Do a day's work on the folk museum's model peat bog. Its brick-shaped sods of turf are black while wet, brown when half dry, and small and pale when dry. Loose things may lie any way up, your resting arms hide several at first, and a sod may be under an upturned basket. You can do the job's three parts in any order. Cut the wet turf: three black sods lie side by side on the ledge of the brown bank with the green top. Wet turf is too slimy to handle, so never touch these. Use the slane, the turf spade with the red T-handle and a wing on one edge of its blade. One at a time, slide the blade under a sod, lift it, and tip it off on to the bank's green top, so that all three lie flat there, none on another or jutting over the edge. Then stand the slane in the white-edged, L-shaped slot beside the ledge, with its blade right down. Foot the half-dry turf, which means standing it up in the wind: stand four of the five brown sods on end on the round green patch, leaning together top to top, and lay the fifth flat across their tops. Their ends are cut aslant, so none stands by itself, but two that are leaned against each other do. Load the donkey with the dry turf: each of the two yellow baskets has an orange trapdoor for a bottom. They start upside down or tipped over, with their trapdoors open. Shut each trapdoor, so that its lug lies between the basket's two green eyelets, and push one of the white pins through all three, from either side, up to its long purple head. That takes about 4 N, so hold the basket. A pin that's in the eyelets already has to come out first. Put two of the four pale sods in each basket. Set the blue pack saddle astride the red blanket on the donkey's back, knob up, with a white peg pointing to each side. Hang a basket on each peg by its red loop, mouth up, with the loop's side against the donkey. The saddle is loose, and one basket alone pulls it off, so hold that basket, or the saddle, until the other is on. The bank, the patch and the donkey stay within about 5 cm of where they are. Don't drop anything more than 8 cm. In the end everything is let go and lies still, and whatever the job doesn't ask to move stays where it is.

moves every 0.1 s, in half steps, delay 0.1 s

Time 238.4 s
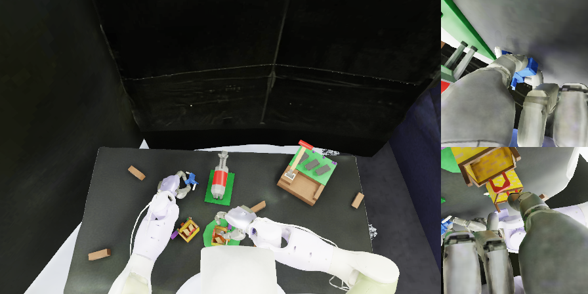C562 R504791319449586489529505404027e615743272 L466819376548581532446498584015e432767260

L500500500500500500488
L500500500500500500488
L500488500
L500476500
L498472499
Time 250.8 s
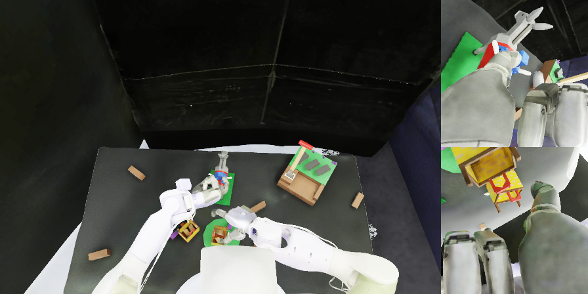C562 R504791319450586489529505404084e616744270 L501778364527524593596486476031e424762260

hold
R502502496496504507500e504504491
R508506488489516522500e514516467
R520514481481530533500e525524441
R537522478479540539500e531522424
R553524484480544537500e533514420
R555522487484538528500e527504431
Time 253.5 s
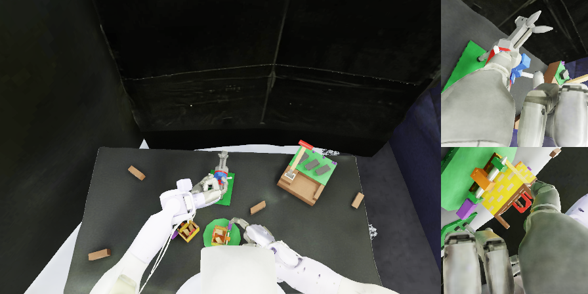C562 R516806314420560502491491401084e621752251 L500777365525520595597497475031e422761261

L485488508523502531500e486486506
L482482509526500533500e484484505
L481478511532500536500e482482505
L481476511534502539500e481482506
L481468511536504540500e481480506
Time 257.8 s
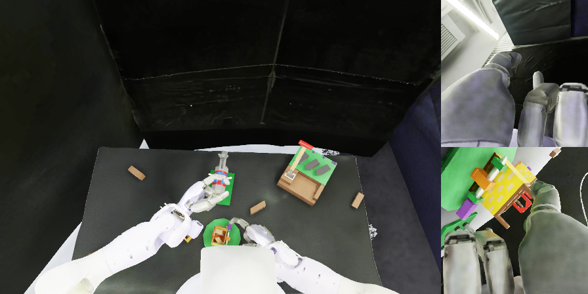C562 R516806314420560502491491401084e621752251 L508730334597476499510533594031e399730261

L515536465532518531500e496486503
L510542465534518535500e496484503
L506550465533518536500e496484500
L502558465532520538500e496486500
L496566467533520543500e497486501
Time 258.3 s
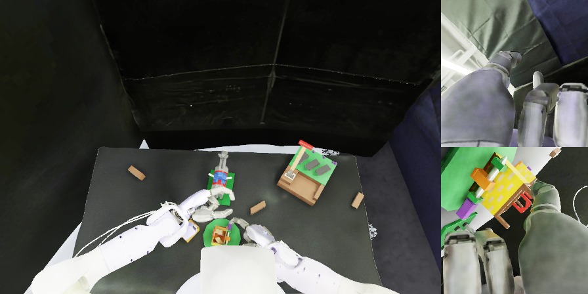C562 R516806314420560502491491401084e621752251 L511742325597512480520508598031e398726262

L489572472532520544500e496484500
L480578477530520544500e497484501
L474580481530520544500e496484500
L465580485529520545500e496484498
L458578490527518545500e496486498
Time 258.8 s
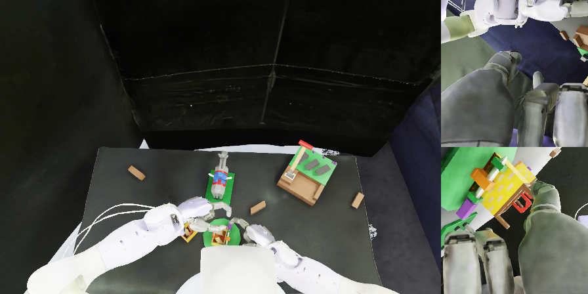C562 R516806314420560502491491401084e621752251 L506763318578557473538491592031e397722262

L451576496525516544500e495486497
L444572501525514544500e496486498
L439566506524514543500e496486498
L437562509522514542500e496488498
L438554512521512539500e496490498
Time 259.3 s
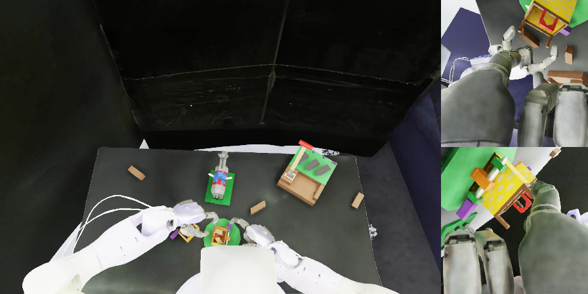C562 R516806314420560502491491401084e621752251 L492782318544588481555490583031e396718261

L438546512518510536500e497490496
L439540515516508535500e497490496
L444534515515508532500e498492499
L451526514512506526500e498492499
L458520513510504521500e498494499
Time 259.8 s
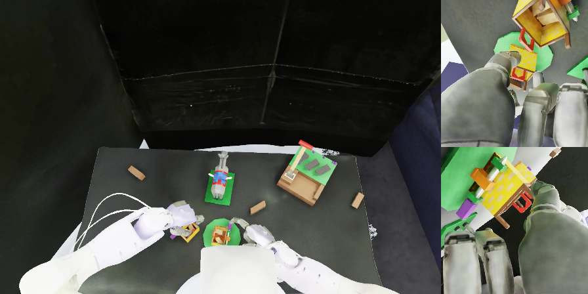C562 R516806314420560502491491401084e621752251 L476794322512599494565496576031e395716260

L465514512509504518500e499496497
L476510508507504512500e498498499
L487506505504502506500e500498500
L495502502e500498500
hold
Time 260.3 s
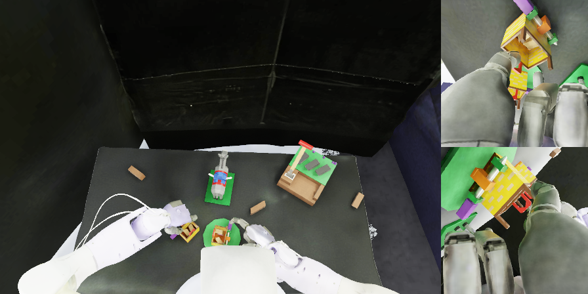C562 R516806314420560502491491401084e621752251 L469797324501600500567500574031e395715260

hold
hold
hold
R491506500 L500500500500500500540
R481514502 L500500500500500500540
R484510501 L500500500500500500534
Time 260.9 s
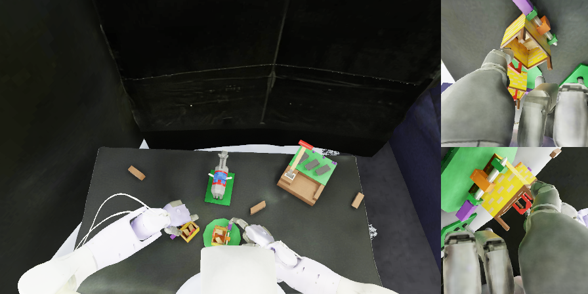C562 R515807314420560502491491401084e620753251 L469797324500600500567500574059e395715260

R484510501 L500510500500500500517
R482514500 L500520500500500500508
R482512500 L500522500
R485510499 L500520500
R487510500 L500518500
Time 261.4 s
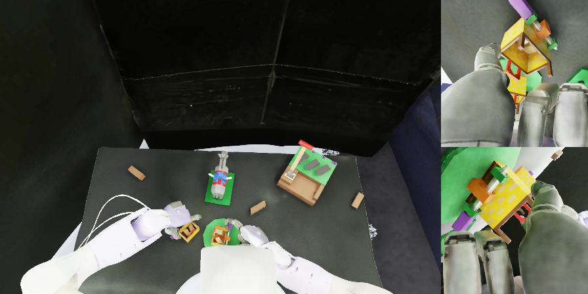C562 R510810314420560502491491401084e616757252 L469800324500600500567500574083e395716261

R487510500 L500516500
R488508501 L500514500
R493504501 L501514498
L503512499
L502512501
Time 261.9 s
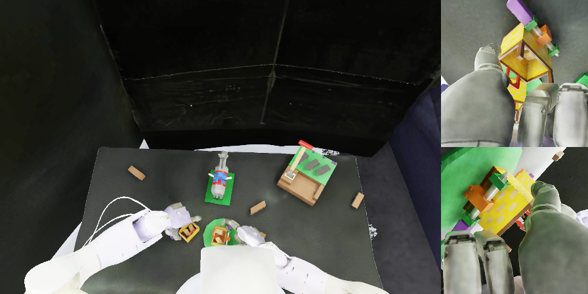C562 R508812315420560502491491401084e614759253 L469804324500600500567500574083e396717262

L500510500
L500510500
L500508500
L500506500
L500506500
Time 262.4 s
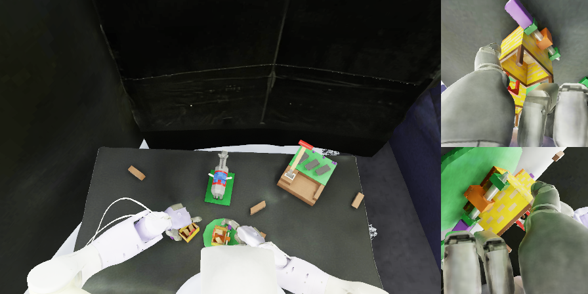C562 R508812315420560502491491401084e614759253 L469807324500600500567500574083e397718263

L502508501
L502508501
L501508498
L500508500
L500508500
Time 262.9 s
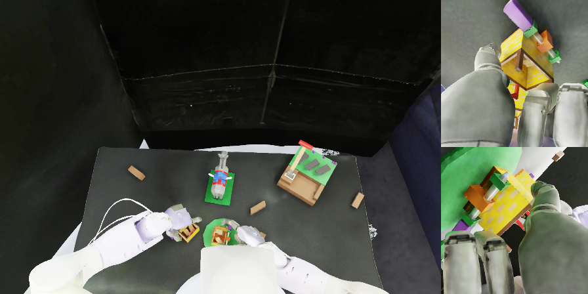C562 R508812315420560502491491401084e614759253 L469808324500600500567500574083e397719263

L500506500
L500506500
L502508501
L503506499
hold
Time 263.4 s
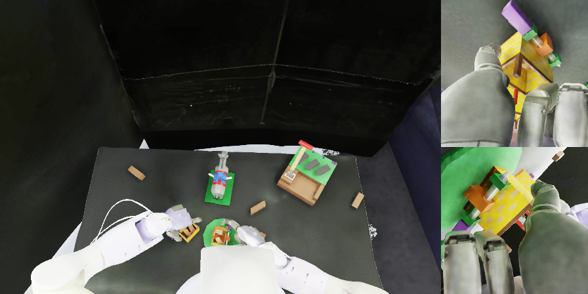C562 R508812315420560502491491401084e614759253 L469810324500600500567500574083e397720264

Re498506490
Re498506490
hold
hold
hold
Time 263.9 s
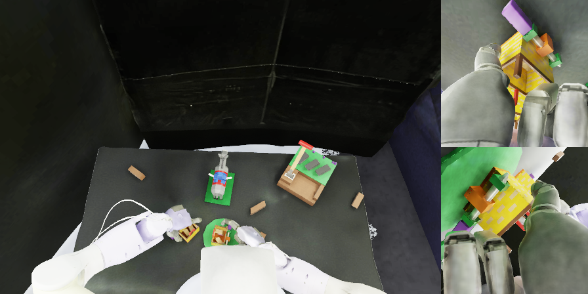C562 R508812314420560502491491401084e614760252 L469810324500600500567500574084e398720264

hold
hold
hold
hold
R500500500500500500462 L500500500500500500463
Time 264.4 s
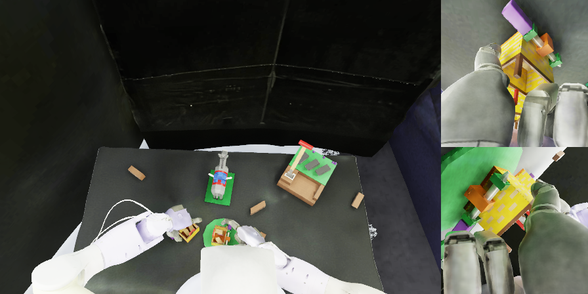C562 R508812315420560502490491401084e614760252 L469810324500600500567500574084e398720264

R500500500500500500462 L500500500500500500463
R500500500500500500485 L500500500500500500486
R502502501500500500486 L498500499500500500487
R502502501500500500486 L498500499500500500487
R502494501 L500488500
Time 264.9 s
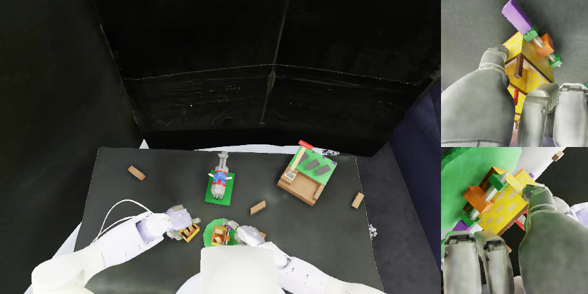C562 R508811315420560502491492401065e614760252 L469810324500600500567499574065e397720264

R500488500 L500476500
R500484500 L499470502
R500484500 L499470502
R500484500 L499472502
R500484500 L498472499
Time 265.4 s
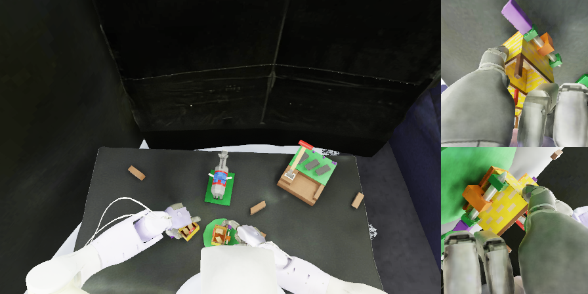C562 R508809314420560502491491401065e615759252 L469804324500600500567499574065e396718262

R501484503 L498470499
R501486503 L499474502
R500492500 L499488502
hold
hold
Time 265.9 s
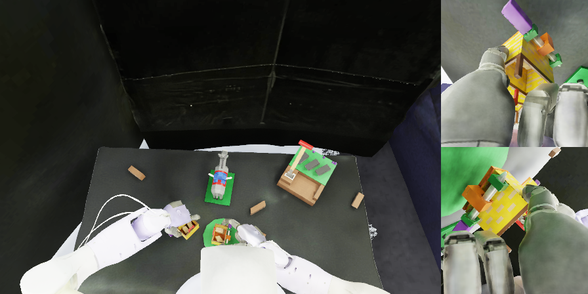C562 R508806314420560502491491401065e616758252 L469799324500600501567499574065e395716261

hold
L500498513501496503490e504502506
L503492557505488504490e516512526
L512484611511476505490e533526547
L522474642513466506490e548540561
L532468647510460503490e561550566
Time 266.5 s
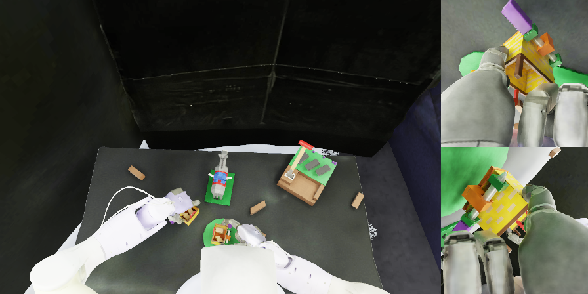C562 R508806314420560502491491401065e616758252 L470796341496600506556498583065e400720268

L538470637504456495490e571554564
L537478612497456492490e574554554
L532490580491460491490e571550542
L527500549489468490490e557540528
L517504524492480494490e535524515
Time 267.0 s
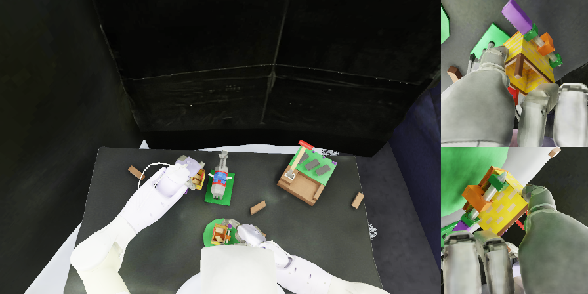C562 R508806314420560502491491401065e616758252 L477790371498600503520497598065e417732281

L507504508496492498490e515510505
hold
hold
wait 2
R512498517501500498490e501498498
R539494548506496492490e507496495
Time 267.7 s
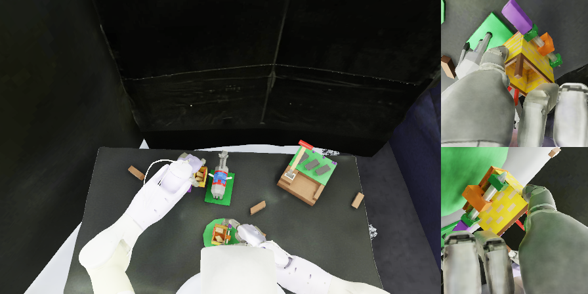C562 R508806315420560502491492401065e616758252 L479791373500600501514499599065e421735283

R562490568508494488490e511492492
R553490555505496489490e508494493
R524496523e504498495
R505502503
hold
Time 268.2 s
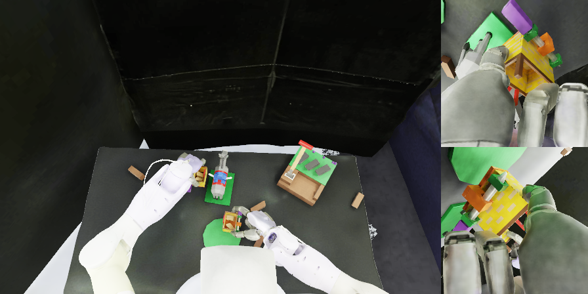C562 R518804326424565503493496400065e617757251 L479791373500600501514499599065e421735283

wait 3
R503500513e496502503
R511500546e488506516
R518494585501500498490e475512532
R528484612499500497490e466512546
R529472621496500503490e460510554
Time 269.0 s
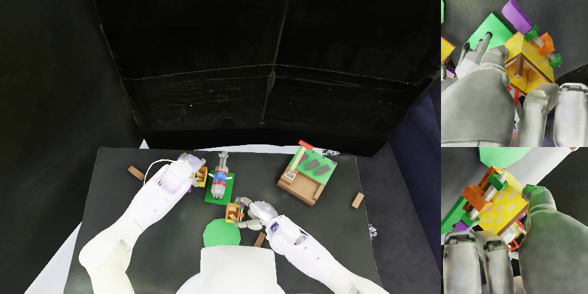C562 R522804339426567502493496400065e614758255 L479791373500600501514499599065e421735283

R528462616494500508490e457506555
R521458597492500512490e459502551
R513460573494498513490e468498542
R506472543496498507490e480498528
R501488516e491500509
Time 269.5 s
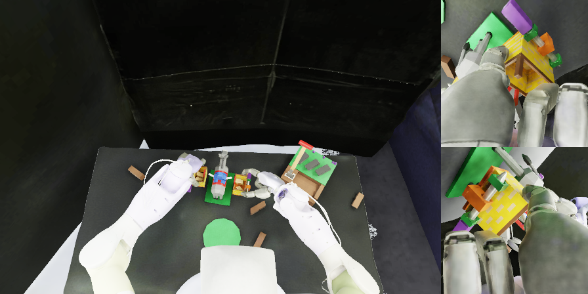C562 R528795364421561498494490401065e605759267 L479791373500600501514499599065e421735283

hold
hold
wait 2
R491500500 L509500500
R484498501501500503490 L516500499501502498490
R488498501 L513500497
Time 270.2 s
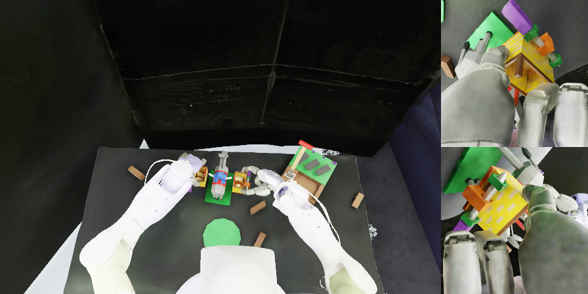C562 R527794365420560498495490401065e603759269 L480791373500600501514499599065e422735283

R490502502 L510502498
R489504504 L513504497
R488504501 L513504497
R490504502 L510506498
R492506503 L509506500
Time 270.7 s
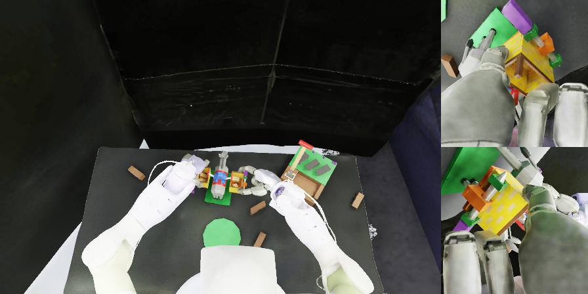C562 R525795365420560498495490401065e602760269 L482792373500600501515499599065e423736284

R494506504 L509506500
R495504502 L507506499
R496502500 L504504500
R496502500 L504502500
R495504502 L504504500
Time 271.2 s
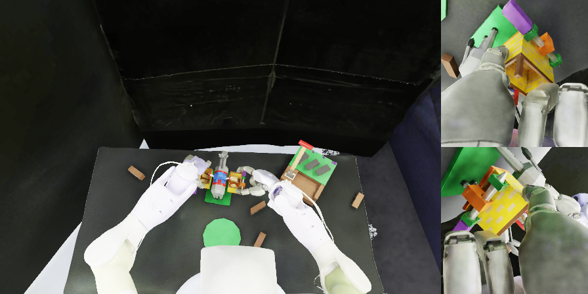C562 R523796366420560498495490401065e600761270 L484793372500600501515499599065e424737284

R495504502 L504504500
R495502502 L507504499
R495504502 L507504499
R495504502 L504504500
R497504501 L502504501
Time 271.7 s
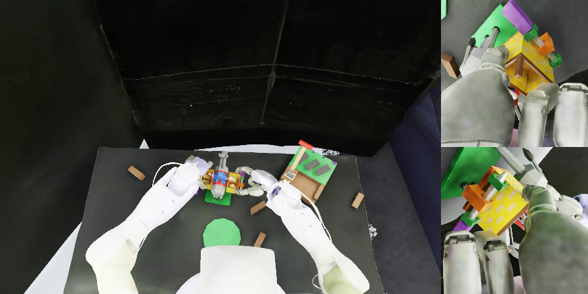C562 R522797366420560498495490401065e599761270 L486794372500600501515499599065e425737284

R497504501 L503506499
R497504501 L504506500
R496504500 L504506500
R497504501 L503506499
hold
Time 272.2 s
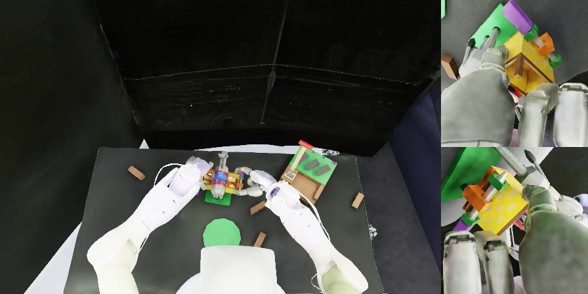C562 R521798366420560498495490401065e598761271 L486796372500600501515499599065e425738284

hold
hold
hold
R500500500502502501528 L500500500500500500528
R500500500502502501528 L500500500500500500528
R500502500500500500518 L500500500500500500519
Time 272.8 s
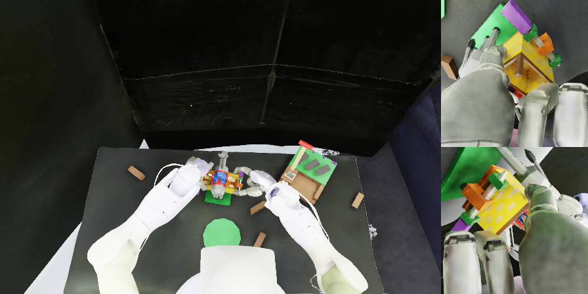C562 R521798366420559499494491401078e598762270 L486796372500600501515499599077e425738284

hold
hold
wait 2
R509494500 L500488500
R520486501 L500476500
R524484501 L499470502
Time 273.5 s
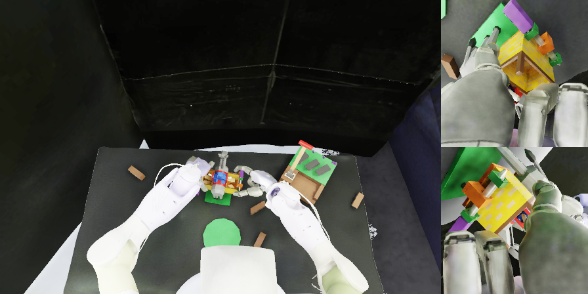C562 R522798366420560499494491401087e599761270 L487795372500600501515499599087e425738284

R522484500 L500470500
R524484501 L500472500
R515490501 L500484500
R504496500 L500496500
hold
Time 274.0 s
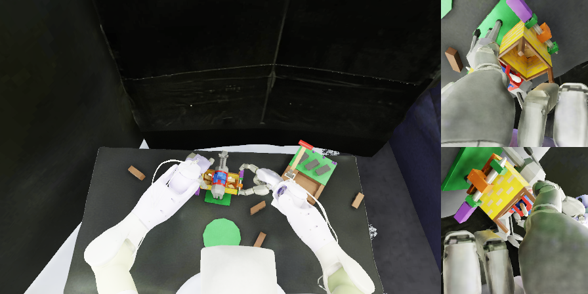C562 R527794366420560499494491401087e602760269 L487789372500600501515499599087e423735284

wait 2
L488490501499500502500e491490500
L455470500502498505500e470466497
L416444499502492510500e444438486
L380426490499486511500e426418473
L361416474497484510500e417406455
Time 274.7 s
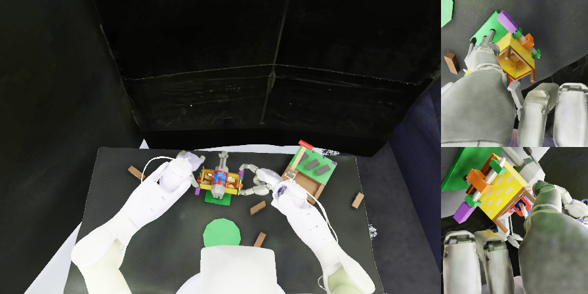C562 R527794366420560499494491401087e602760269 L474781371496600501511500599087e416727282

L352420456495478506500e418408435
L363430444493474501500e426420424
L385446439492476498500e441438424
L416460445493482496500e457458434
L453476464495488496500e476478457
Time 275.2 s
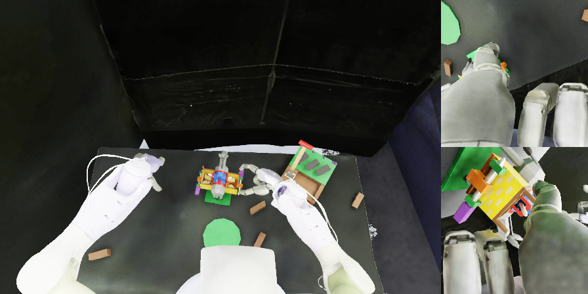C562 R527794366420560499494491401087e602760269 L442763358494600493492506599087e398707267

L482492487499494497500e491492482
L496498498
hold
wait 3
L485512495499498502500e496500494
L442544478499492506500e485502471
